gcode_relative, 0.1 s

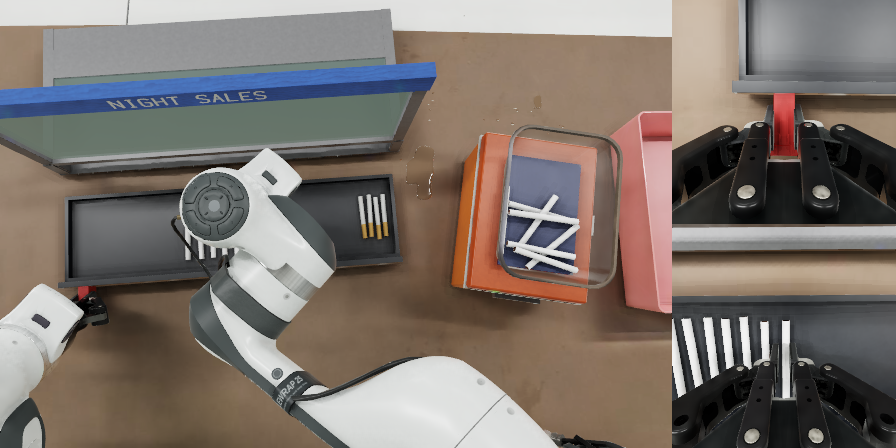R 586 130 42, 14 1 -99, 7 -100 0, 13. L 449 401 44, 34 3 -94, 9 -100 0, 18. Camera 446 18 877, 15 -2 -99, 0 -100 2

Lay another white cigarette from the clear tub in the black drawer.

T1 G91 G1 X-0.5 Y-5.6 Z12.5 A-0.4 B0.1 C3.8 S13.6
T2 G91 G1 X0.0 Y0.0 Z0.0 A0.0 B0.0 C0.0 S0.0
